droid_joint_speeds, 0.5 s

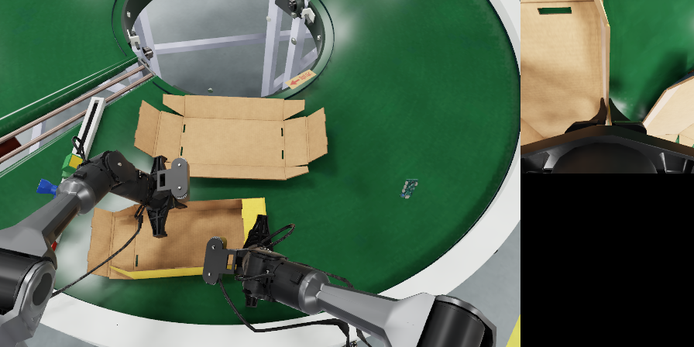R joints 56 100 -59 -29 42 -5, 253 -35 52, 42 3 -91, -90 13 -41, 52. L joints -14 110 -69 -37 46 99, 369 119 40, 13 -47 -87, 99 6 11, 2. Camera -2 2 850, 48 -6 -88, -2 -100 5

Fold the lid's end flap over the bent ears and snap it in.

[0.01, 0.00, 0.01, -0.01, 0.00, 0.03, 0.39, 0.00, 0.00, 0.00, 0.00, 0.01, 0.01, 1.00]
